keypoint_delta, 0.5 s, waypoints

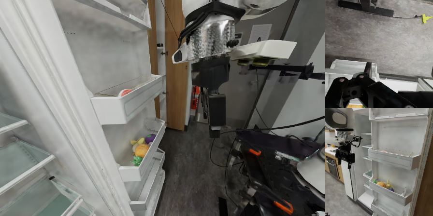R 122 173 221, 15 98 -12, -22 -8 -97, 88. Camera 521, -1 45 89, 100 3 0

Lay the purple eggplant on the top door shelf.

R479532528482498519480511518
